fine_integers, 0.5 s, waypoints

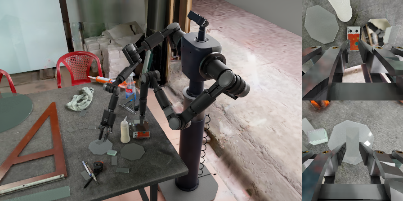R 689 49 38, 43 32 -85, 60 -80 0, 33. L 426 70 125, 8 -3 -100, -32 -95 0, 21. Camera 866 1474 1302, -28 -78 -56, -94 34 0
68852,4909,3785,-27163,-8988,-7822,3340,42636,7010,12503,30827,-5109,1307,2050

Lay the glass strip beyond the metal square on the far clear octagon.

68827,4814,3188,-27184,-8987,-7784,2734,42625,7008,12498,30823,-5127,1201,2286
